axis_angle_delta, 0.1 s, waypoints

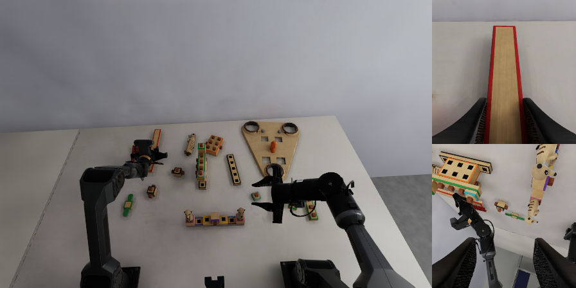R 208 -157 231, 30 71 -64, -94 10 -32, 50. L 560 269 29, 87 -3 -50, -4 -100 0, 31. Camera -96 -35 887, 62 0 -79, -3 -100 -3

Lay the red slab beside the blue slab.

right position: -3.2 2.5 4.8; rotation: 0.67 -0.74 -0.04 13.4
left position: 0.2 -0.8 3.4; rotation: -0.91 0.16 0.38 3.4; gripper: 0.0
